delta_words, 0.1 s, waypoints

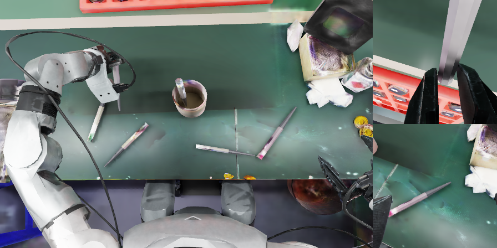R 267 510 10, -33 59 74, 91 0 41, 82. L -206 639 238, 16 89 42, -95 25 -17, 13. Camera 701, -4 99 11, 100 4 0

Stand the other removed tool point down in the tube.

R right 0 L right 6 up 6 near 1 tipaway 5 cw 5 tipright 3 close 13
